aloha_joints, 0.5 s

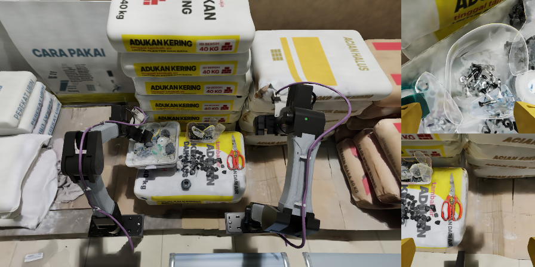R joints -13 76 97 -83 -5 -12, 273 -315 381, 47 -1 -88, 0 -100 2, 93. L joints 0 113 63 -15 26 26, 420 199 87, 39 -44 -81, -56 -81 17, 75. Camera -113 -43 1036, 48 -3 -88, -2 -100 2
[-0.003, 1.964, 1.091, -0.255, 0.453, 0.450, 0.81, -0.219, 1.328, 1.693, -1.449, -0.086, -0.202, 1.00]

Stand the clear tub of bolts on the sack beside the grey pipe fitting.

[-0.043, 2.043, 1.125, -0.144, 0.453, 0.401, 0.81, -0.219, 1.328, 1.693, -1.449, -0.086, -0.202, 1.00]
